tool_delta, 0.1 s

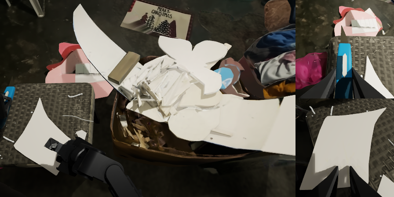R -187 614 87, -70 65 29, 38 0 92, 20. L -378 557 228, -2 78 62, 99 -6 11, 27. Camera 633, 15 89 43, 99 -16 0

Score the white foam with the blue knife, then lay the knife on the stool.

R513500485500498501501 L492497514499501500473
